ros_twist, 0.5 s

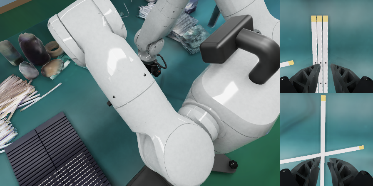R 346 -77 64, 2 3 -100, -2 100 3, 18. L 330 90 38, 0 0 -100, 0 100 0, 18. Camera -9 310 798, 36 -36 -86, -71 -71 0

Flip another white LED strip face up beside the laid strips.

right_twist: {linear: {x: -0.004, y: -0.004, z: -0.011}, angular: {x: -0.02, y: 0.01, z: -0.02}}
right_gripper: {position: 0.018}
left_twist: {linear: {x: 0.000, y: 0.000, z: 0.000}, angular: {x: 0.00, y: 0.00, z: 0.00}}
left_gripper: {position: 0.018}
